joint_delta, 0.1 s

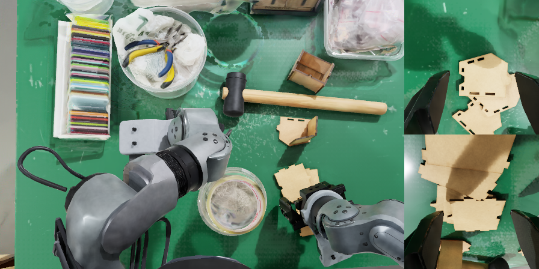R joints -107 -105 92 -49 -36 -44 47, 177 -154 25, 27 10 -96, -32 95 1, 61. L joints -147 18 -130 3 96 -57 47, 262 67 35, 3 29 -96, 100 -1 3, 63. Camera 162 12 742, 16 0 -99, -2 -100 0

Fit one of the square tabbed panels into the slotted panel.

R523513517486461541494501 L500500500500500500500501
